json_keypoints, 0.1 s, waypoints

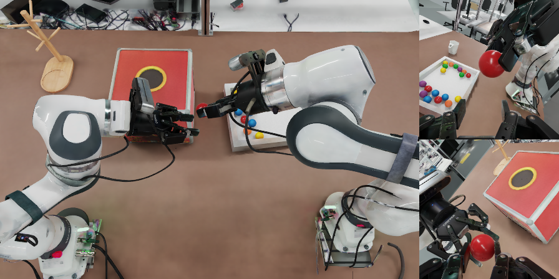R 235 -7 474, 17 74 -65, 59 -61 -54, 35. L 225 33 414, 6 -91 -41, -91 -22 35, 52. Camera -73 23 1027, 38 -5 -92, -9 -100 2
{"right": {"points": [214.0, -95.9, 552.1, 218.6, 9.6, 488.9, 250.9, -23.5, 459.6]}, "left": {"points": [217.4, 141.8, 463.3, 192.0, 24.8, 426.6, 257.4, 40.4, 401.7]}}

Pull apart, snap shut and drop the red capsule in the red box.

{"right": {"points": [208.3, -85.2, 570.6, 234.2, 0.9, 490.4, 235.8, -14.4, 477.1]}, "left": {"points": [204.2, 166.5, 482.2, 187.0, 43.7, 464.9, 242.5, 62.6, 423.7]}}
